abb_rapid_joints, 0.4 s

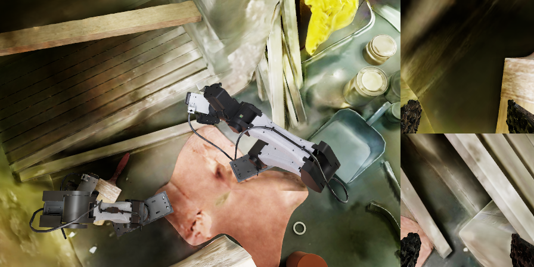R joints 28 53 36 -30 1 -33, 249 -105 331, 61 29 -74, 73 -58 37, 76. L joints 64 109 26 7 33 112, 192 408 122, 58 -8 -81, -65 -64 -41, 71. Camera -110 55 1513, 21 -10 -97, -41 -91 0
T_ROB_R: MoveAbsJ [27.5,53.5,35.6,-29.5,0.7,-32.6], vmax, fine, tool0;
T_ROB_R: g_MoveTo 75.8;
T_ROB_L: MoveAbsJ [64.3,109.5,26.0,6.7,32.8,111.6], vmax, fine, tool0;
T_ROB_L: g_MoveTo 70.9;

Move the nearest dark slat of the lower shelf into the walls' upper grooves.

T_ROB_R: MoveAbsJ [43.5,65.6,28.4,5.7,17.3,-48.9], vmax, fine, tool0;
T_ROB_R: g_MoveTo 72.4;
T_ROB_L: MoveAbsJ [73.3,87.0,18.9,23.4,43.7,110.6], vmax, fine, tool0;
T_ROB_L: g_MoveTo 72.2;
